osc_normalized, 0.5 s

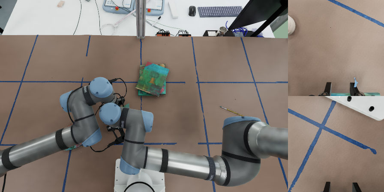R 295 100 57, -1 -1 -100, -42 91 -1, 45. L 401 149 61, 2 0 -100, 42 -91 0, 43. Camera 194 -4 829, 34 -2 -94, -1 -100 2

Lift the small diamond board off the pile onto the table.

[-0.003, 0.004, -0.151, -0.001, -0.003, -0.005, -0.04, -0.004, 0.002, -0.152, 0.002, -0.002, 0.004, 0.01]
